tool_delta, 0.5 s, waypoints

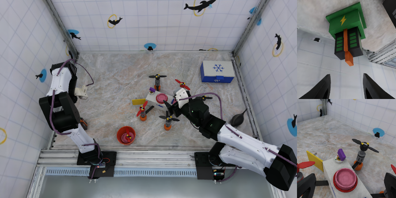R 95 724 419, -56 28 78, 78 -13 61, 81. L -454 805 428, -42 87 -27, 50 -2 -87, 38. Camera 950, -2 87 49, 100 2 0

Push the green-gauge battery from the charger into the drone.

R450542486537495497510 L495501501501501497499
